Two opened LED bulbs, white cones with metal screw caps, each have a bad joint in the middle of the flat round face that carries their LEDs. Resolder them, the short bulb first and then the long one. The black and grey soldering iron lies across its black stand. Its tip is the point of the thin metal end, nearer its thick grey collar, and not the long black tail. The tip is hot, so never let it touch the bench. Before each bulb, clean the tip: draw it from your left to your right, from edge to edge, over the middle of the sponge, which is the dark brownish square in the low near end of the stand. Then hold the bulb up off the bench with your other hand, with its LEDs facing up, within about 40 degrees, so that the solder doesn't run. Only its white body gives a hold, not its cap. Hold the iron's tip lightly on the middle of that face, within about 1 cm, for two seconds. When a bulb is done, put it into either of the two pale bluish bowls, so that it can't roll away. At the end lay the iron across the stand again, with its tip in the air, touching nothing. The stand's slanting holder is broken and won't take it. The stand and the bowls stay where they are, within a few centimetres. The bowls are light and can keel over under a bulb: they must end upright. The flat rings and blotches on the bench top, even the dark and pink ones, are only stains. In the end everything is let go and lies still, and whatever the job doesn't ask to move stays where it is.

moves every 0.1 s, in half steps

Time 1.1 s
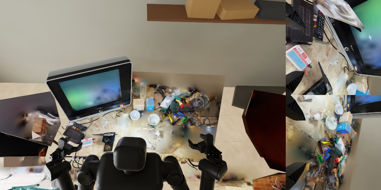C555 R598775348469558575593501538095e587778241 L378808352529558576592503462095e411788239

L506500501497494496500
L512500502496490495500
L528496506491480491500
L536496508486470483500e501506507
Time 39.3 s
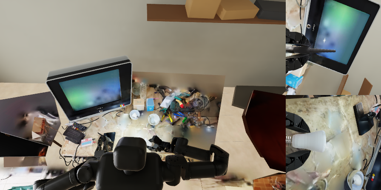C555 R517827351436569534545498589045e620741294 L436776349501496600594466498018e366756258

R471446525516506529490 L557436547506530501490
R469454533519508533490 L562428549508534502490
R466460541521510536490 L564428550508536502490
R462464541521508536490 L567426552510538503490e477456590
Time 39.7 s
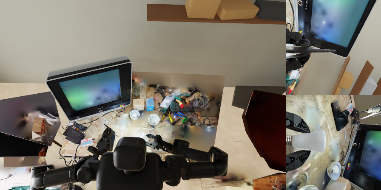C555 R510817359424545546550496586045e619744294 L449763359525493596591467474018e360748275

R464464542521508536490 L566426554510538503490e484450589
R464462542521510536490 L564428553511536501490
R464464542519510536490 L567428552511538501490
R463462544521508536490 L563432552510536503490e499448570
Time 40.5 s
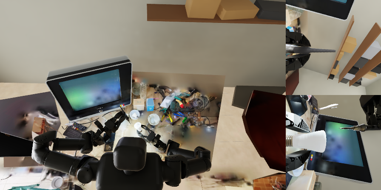C555 R497801375421490561561499579045e607769303 L475742379567485573568473432018e363725311

R488486518509504514490 L557506533504516502490
R495494509503502506490 L547516526502512501490
R498496504 L542520518502510501490
R499496502 L528522511
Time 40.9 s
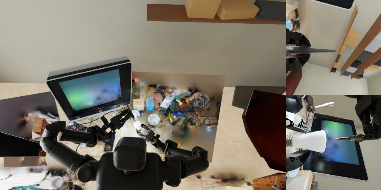C555 R496800377422486561562500579045e605772304 L485744383573485567562475426018e370722325

R499496502 L519522506500504500490
R499496502 L511520501
R499494502 L506518501
R499494502 L502512501
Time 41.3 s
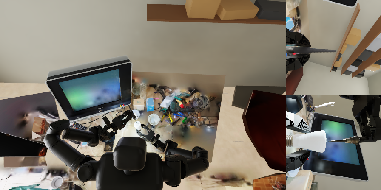C555 R496800377422486561562500579045e605772304 L487748384574485565561475425018e373724329

R499494502 L502508501
R499496502
R499496502
R499496502
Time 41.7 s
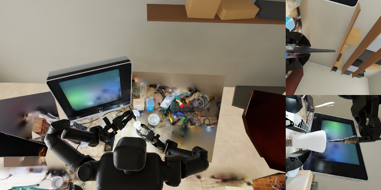C555 R496800377422486561562500578045e605772304 L487749384574485565561475425018e373724330

R499496502
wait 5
L500502500
L501506498
L501506498
L500508500
L502508501
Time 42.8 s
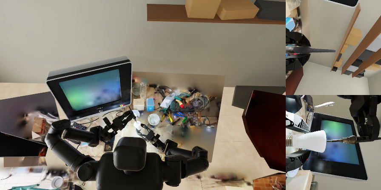C555 R496799377422485561562500578045e604772304 L487750384574485566561475425018e374725331

L503508499
L501504498
L501504498
L501506498
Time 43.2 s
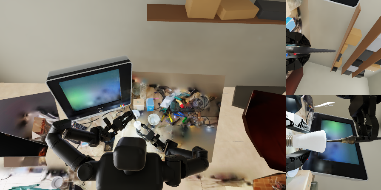C555 R496799377422485561562500578045e604772304 L487751383574484566561475425018e374726331

L503508499
L500500500
hold
hold
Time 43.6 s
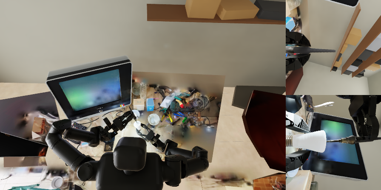C555 R496799377422485561562500578045e604772304 L488750383574484565561475425018e374726331

hold
hold
hold
L500502500
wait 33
L499496502
L496490503
L485488503496496498490
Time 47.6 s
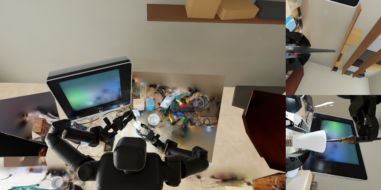C555 R496799377422485561562500578045e605772304 L487750384574486566562474425018e373725330

L472486505492492493490
R504502502496502495490 L452504504481482490490
R508504507493502492490 L436522501470476488490
R522504514484502482490 L420546497458470484490
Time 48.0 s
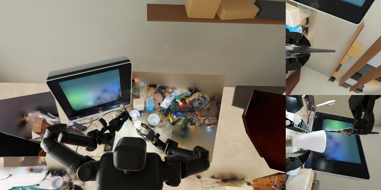C555 R497800379423492563563501578045e607768304 L476754384563494577569458441018e368727323

R528508520478500474490 L412558495455466482490
R537502524472500467490 L411564493453464481490
R539504528468502462490 L411564493453464481490e467534423
R542496532470502463490 L411562493454464480490e469530415
